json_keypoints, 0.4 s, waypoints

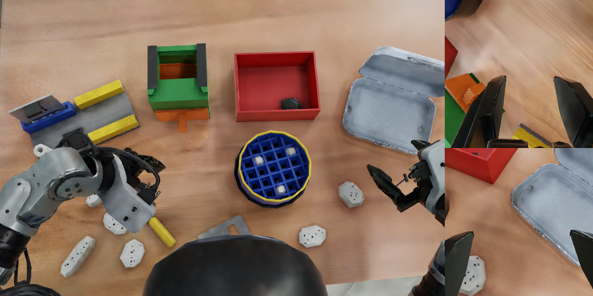R 239 -270 92, 72 34 -60, 42 -91 -2, 82. L 228 129 72, 10 -48 -87, -56 69 -45, 42. Camera 113 16 689, 25 -1 -97, -4 -100 0
{"right": {"points": [151.9, -311.1, 163.4, 217.5, -223.7, 92.5, 260.0, -316.1, 90.8]}, "left": {"points": [216.4, 187.0, 176.7, 210.6, 150.4, 58.5, 245.4, 107.6, 86.1]}}

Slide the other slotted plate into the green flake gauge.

{"right": {"points": [151.9, -311.1, 163.5, 217.6, -223.6, 92.7, 260.1, -316.1, 91.0]}, "left": {"points": [186.9, 164.1, 148.3, 141.6, 92.3, 58.0, 188.0, 59.2, 82.3]}}
